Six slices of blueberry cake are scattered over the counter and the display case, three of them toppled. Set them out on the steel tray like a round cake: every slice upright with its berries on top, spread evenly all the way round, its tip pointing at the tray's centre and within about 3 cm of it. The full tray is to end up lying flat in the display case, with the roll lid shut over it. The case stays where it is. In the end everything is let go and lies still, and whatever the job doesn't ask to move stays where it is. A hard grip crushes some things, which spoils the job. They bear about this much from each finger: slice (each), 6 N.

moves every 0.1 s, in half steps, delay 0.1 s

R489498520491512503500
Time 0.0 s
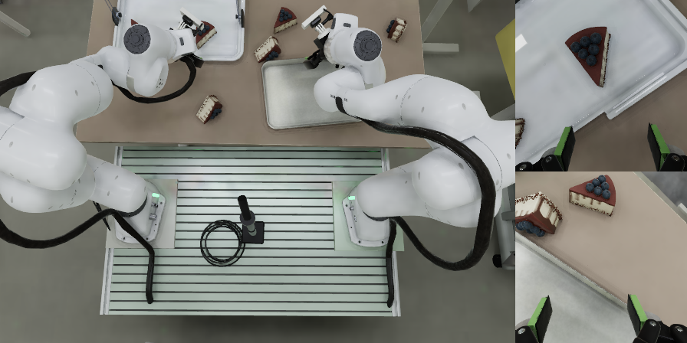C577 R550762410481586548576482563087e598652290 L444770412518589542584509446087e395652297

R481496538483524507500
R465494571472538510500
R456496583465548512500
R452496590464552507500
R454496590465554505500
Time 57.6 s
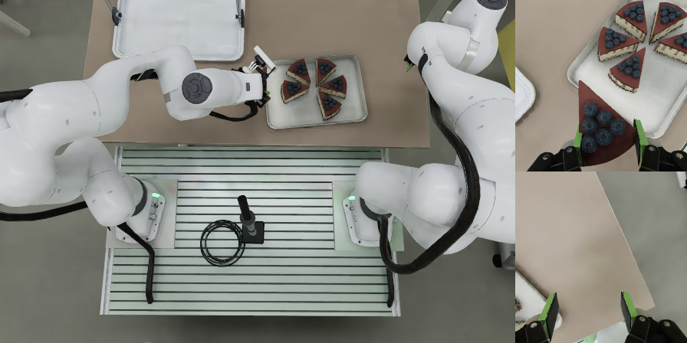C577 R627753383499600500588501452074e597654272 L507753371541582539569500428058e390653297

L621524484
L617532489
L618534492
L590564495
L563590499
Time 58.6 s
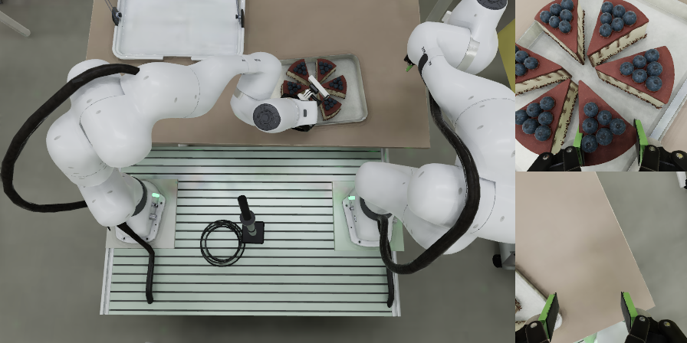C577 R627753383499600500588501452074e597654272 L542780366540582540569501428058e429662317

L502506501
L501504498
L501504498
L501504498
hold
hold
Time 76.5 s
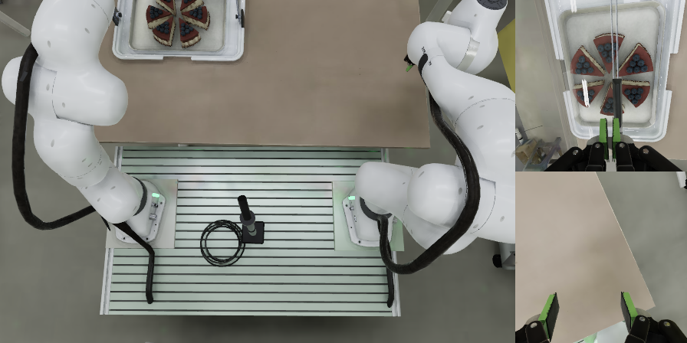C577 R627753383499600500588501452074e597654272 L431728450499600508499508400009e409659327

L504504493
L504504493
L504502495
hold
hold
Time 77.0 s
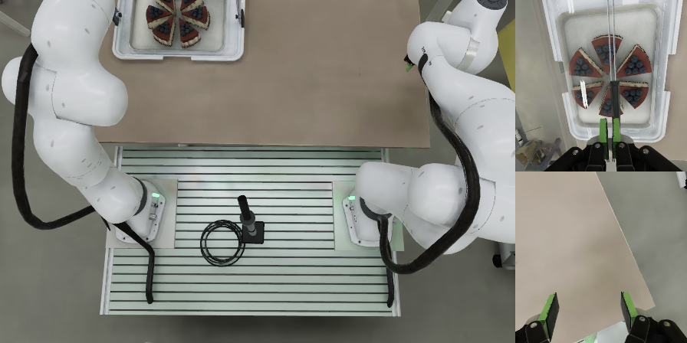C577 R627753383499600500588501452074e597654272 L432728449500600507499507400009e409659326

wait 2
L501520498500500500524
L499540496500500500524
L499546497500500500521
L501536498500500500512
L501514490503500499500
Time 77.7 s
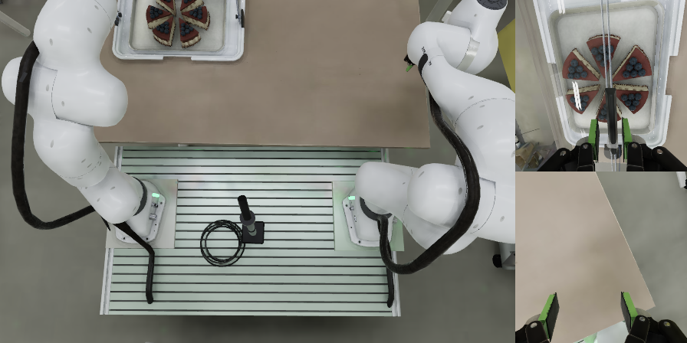C577 R627753383499600500588501452074e597654272 L431736448500600506499506400032e408659325

L502504482
L499500458508500501500
L496504446510500501500
L499518432515500500500
L498526428515500500500
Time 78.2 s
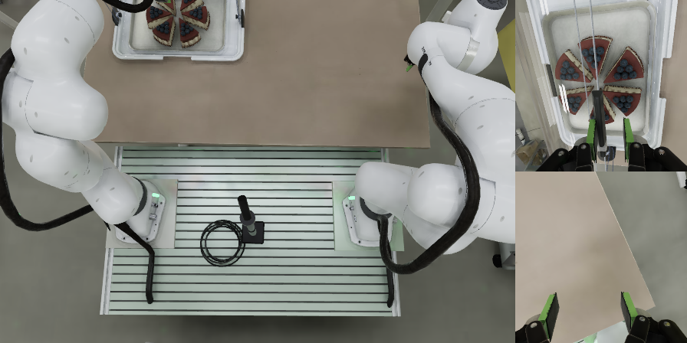C577 R627753383499600500588501452074e597654272 L431737439500599513499513401034e400655317

L497534432516500501500
L498540434517500499500
L498544441517500499500
L498550442518500502500
L497554451518500502500
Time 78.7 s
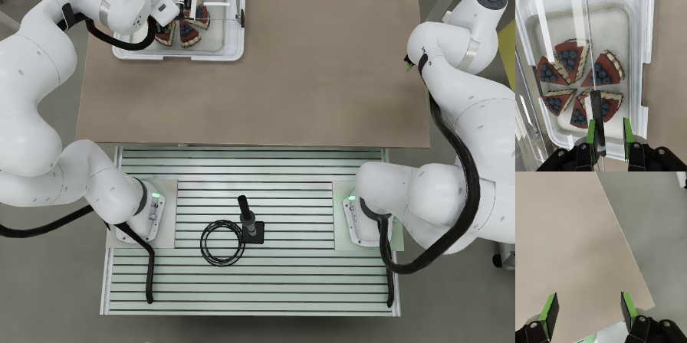C577 R627753383499600500588501452074e597654272 L431746423501596527498527404034e383653301

L498556455518498502500
L495560463517498499500
L496562467516500501500
L496564473517500499500
L499564479519500500500
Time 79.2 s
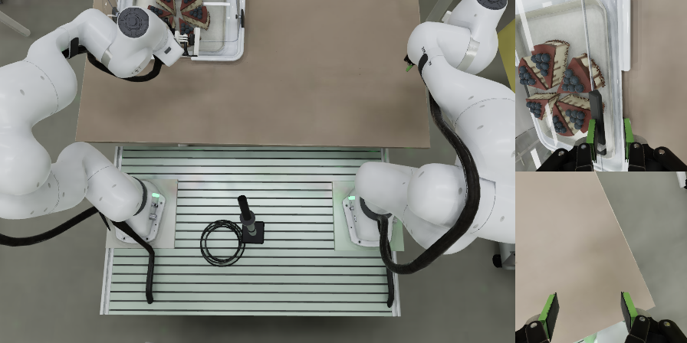C577 R627753383499600500588501452074e597654272 L431761412501591541499541409034e380654294

L499562489515500500500
L499560496510498501500
L499540504506498502500
L501526504
L501512504
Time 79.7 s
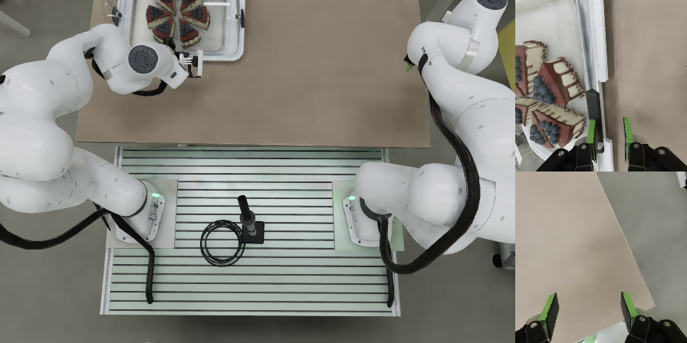C577 R627753383499600500588501452074e597654272 L431775409501587549499549413034e389652298

L499510504
L499510502
L501508504
L501504504
L501504503
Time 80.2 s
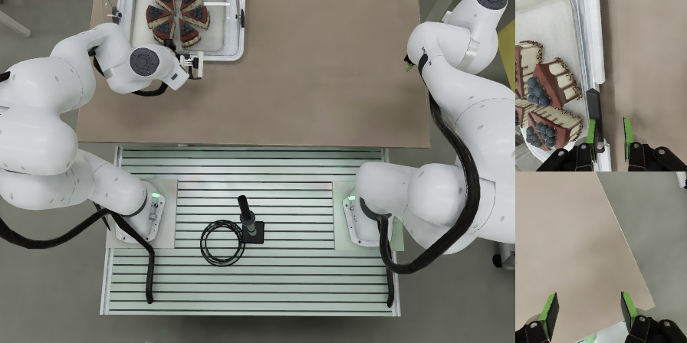C577 R627753383499600500588501452074e597654272 L431777409501587550499550413034e390652300

L499504502
L499504502
L499504502
L499504502
L499504502
L499504502
L499504502
L499504502
L499504502
L499504502
L499504502
R500500500500500500513 L500494485500500500540
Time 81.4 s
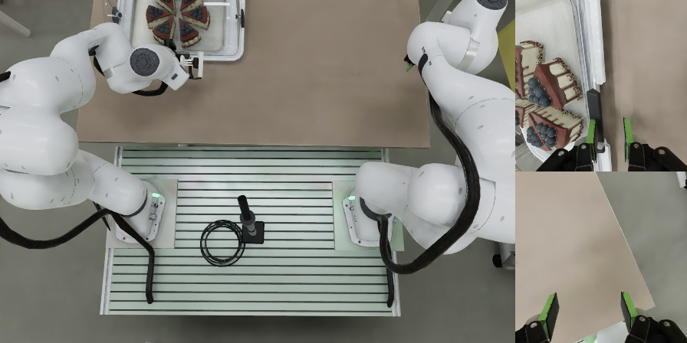C577 R627753383499600500588501452074e597654272 L431777409501587550499550413034e390652299

R500500500500500500513 L500484468500500500540
R500500500500500500511 L499456445500500500540
L495434437500500500540
L496426440500500500532
L496430448499500502523
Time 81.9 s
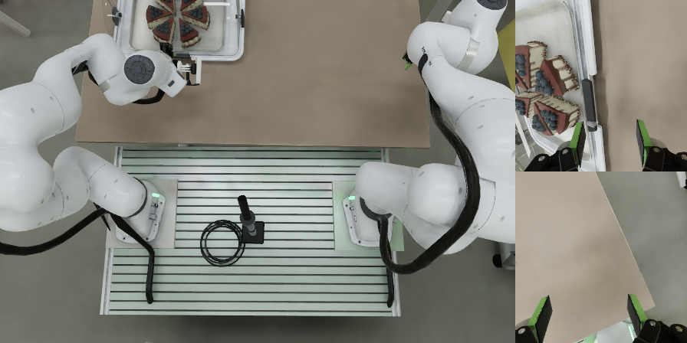C577 R627753383499600500588501452087e597654272 L431768399501586550499550414068e380655284

L500448466499500502514
L502466475498500499505
L499490489
L499496496
hold
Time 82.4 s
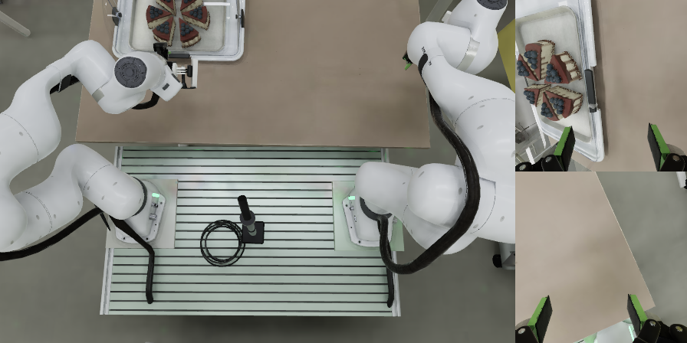C577 R627753383499600500588501452087e597654272 L430758392501587550499550413087e367661270

hold
hold
hold
hold
hold
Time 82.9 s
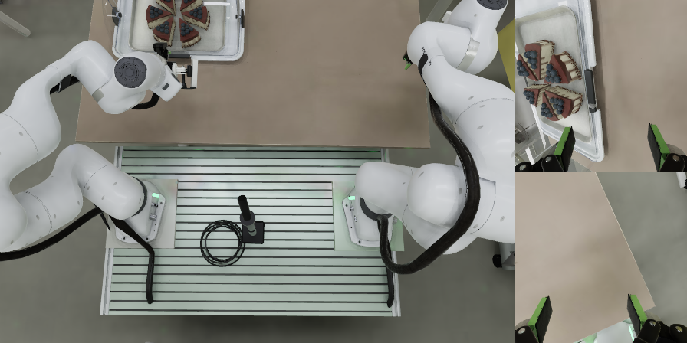C577 R627753383499600500588501452087e597654272 L430758392501587550499550413087e367661270

hold
hold
hold
hold
hold
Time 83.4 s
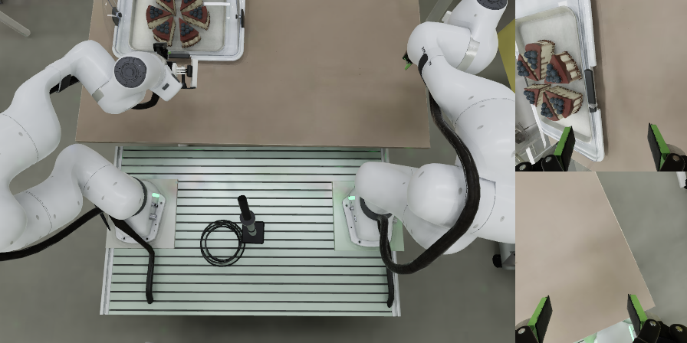C577 R627753383499600500588501452087e597654272 L430758392501587550499550413087e367662270

hold
hold
hold
hold
hold
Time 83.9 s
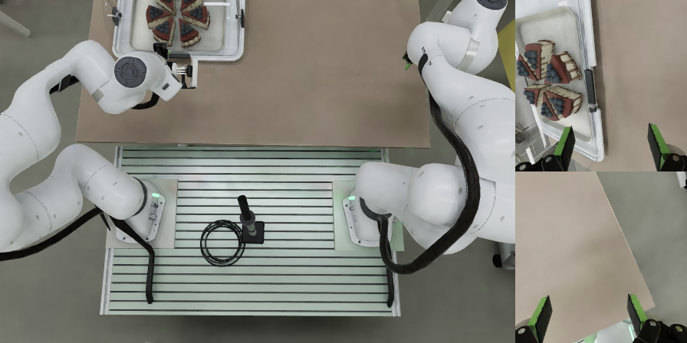C577 R627753383499600500588501452087e597654272 L430758392501587550499550413087e367662270

done
